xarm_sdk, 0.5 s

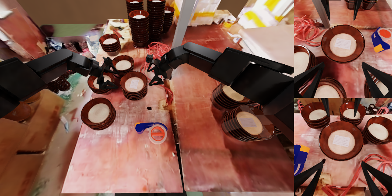R 601 12 170, -5 68 -73, 100 9 2, 99. L 583 197 169, 6 -73 -68, -100 -7 -2, 99. Base. Camera 217 28 599, 50 0 -87, 0 -100 0
right.set_servo_cartesian([601.4, 11.7, 170.4, 178.7, -43.0, 95.8])
right.set_gripper_position(845)
left.set_servo_cartesian([583.2, 196.9, 169.3, -178.6, -47.0, -86.8])
left.set_gripper_position(839)
base.move(0.0, 0.0, 0.0)

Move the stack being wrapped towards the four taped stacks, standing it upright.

right.set_servo_cartesian([599.0, 22.4, 119.7, 179.3, -43.3, 95.2])
left.set_servo_cartesian([583.3, 188.2, 115.3, -179.5, -46.8, -85.8])
left.set_gripper_position(842)
